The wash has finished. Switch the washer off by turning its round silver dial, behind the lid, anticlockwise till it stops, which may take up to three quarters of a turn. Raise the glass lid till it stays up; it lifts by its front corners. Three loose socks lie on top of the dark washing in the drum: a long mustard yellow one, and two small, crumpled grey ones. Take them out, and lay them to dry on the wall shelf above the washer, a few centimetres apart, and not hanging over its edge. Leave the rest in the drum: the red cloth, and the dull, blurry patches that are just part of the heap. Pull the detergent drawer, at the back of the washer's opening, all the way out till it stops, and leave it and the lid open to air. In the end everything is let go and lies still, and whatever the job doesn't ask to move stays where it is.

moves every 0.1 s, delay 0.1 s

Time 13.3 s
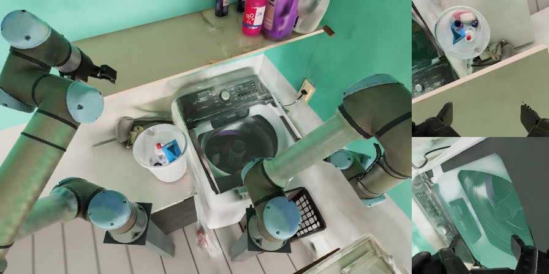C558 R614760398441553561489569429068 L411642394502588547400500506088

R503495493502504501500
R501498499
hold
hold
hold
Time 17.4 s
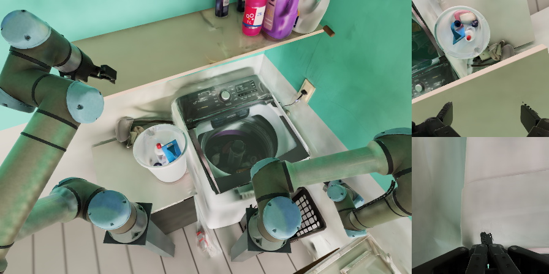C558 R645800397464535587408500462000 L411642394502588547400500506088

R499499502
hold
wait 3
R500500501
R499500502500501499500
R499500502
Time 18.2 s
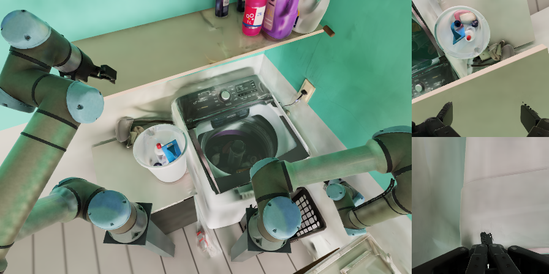C558 R645800398464537585408500461000 L411642394502588547400500506088

R498500502
R498501501
R497501502
R497501502
R497501502
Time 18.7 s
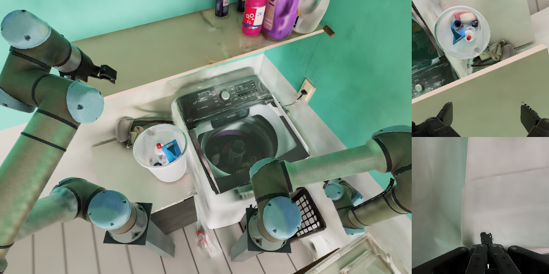C558 R645800399465538586408501462000 L411642394502588547400500506088

R497501501
R497501502
R497501502
R497501502
R498501501
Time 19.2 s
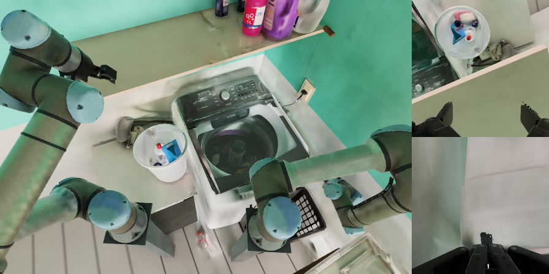C558 R645800399465538586408501462000 L411642394502588547400500506088

R498501502
R498501502
R497501502
R498501502
R497501502
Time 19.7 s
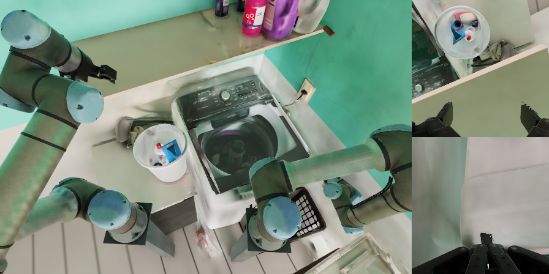C558 R644800400465538586408501462000 L411642394502588547400500506088

R497501502
R498501502
R497502502
R497502502
R500500500
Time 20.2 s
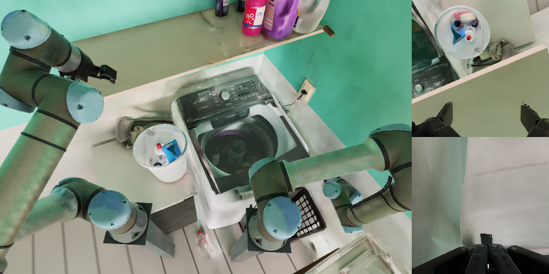C558 R644800401465538586408501462000 L411642394502588547400500506088

R500500500
hold
hold
hold
R499497500
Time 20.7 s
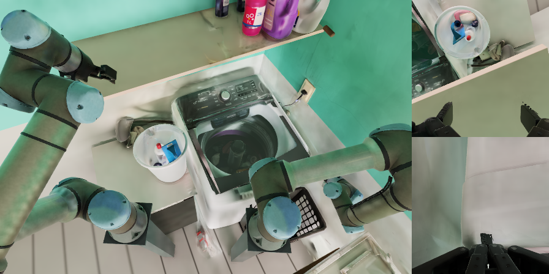C558 R645800401465538586408500462000 L411642394502588547400500506088

R499493499502500501500
R499489499507500503500
R500486500512500505500
R501487501514500505500
R500488501514500505500
R499489500513501506500
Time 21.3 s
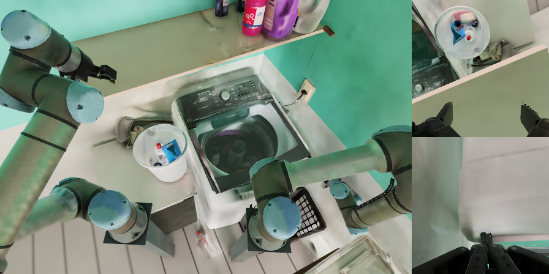C558 R644795401462524590408500461000 L411642394502588547400500506088

R499488500513501506500
R499492500508500504500
R500497500504500501500
hold
hold
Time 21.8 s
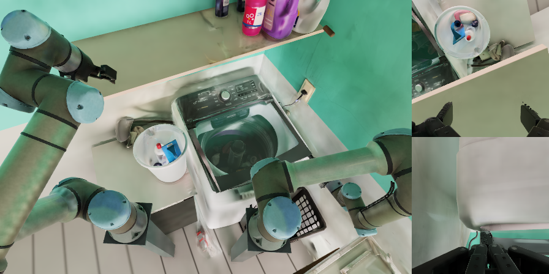C558 R643791401462509592408501461001 L411642394502588547400500506088

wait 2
R499496501
R499492502500500501500
R496482504
R494475505
R487459505498500499500
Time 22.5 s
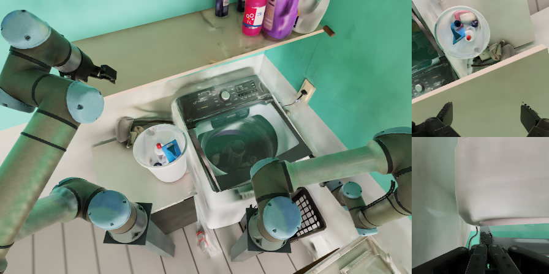C558 R643788402462508592408500462001 L411642394502588547400500506088

R482449503495500498500
R480439503492500496500
R500500500500500500500
R500500500500500500500
R511539498504500502500
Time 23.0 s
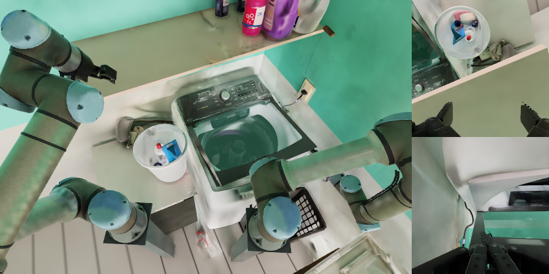C558 R641779402462511592408500462001 L411642394502588547400500506088

R495496499
R497499500
R497499500
R501503500
hold
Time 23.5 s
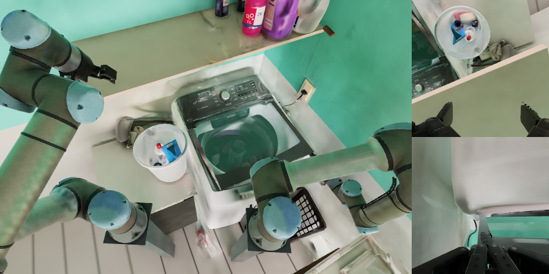C558 R642785402462510592408499462001 L411642394502588547400500506088

hold
R499489500
R498478500
R496467500
R496465499
R494460500
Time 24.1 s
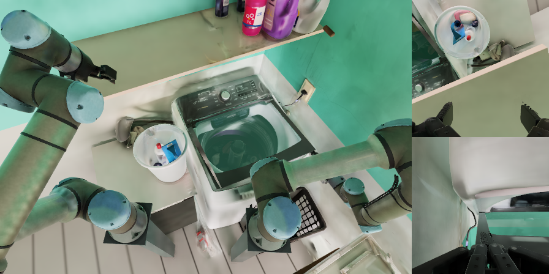C558 R641777402462510592408499462001 L411642394502588547400500506088

R493457501499499499500
R489453504497499498500
R485452506494499497500
R480450511491500496500
R477450514490500496500
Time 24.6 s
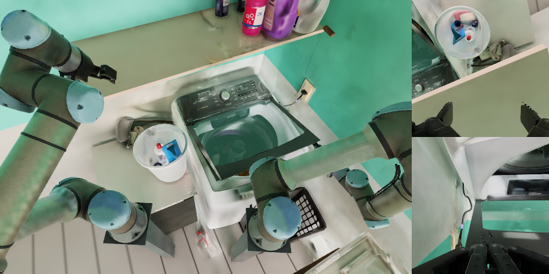C558 R637760403461513591408500461001 L411642394502588547400500506088

R474450520489500495500
R473451523489500495500
R473452528489500495500
R473453530489500495500
R472455533490499496500
